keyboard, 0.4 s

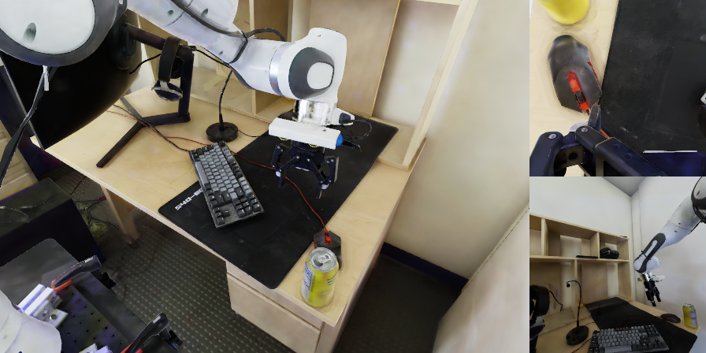R 79 500 534, -13 94 -31, -90 2 43, 88. Camera 629, 0 64 76, 100 0 0

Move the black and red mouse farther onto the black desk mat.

> d34 f19 s29 i2 q9 l1
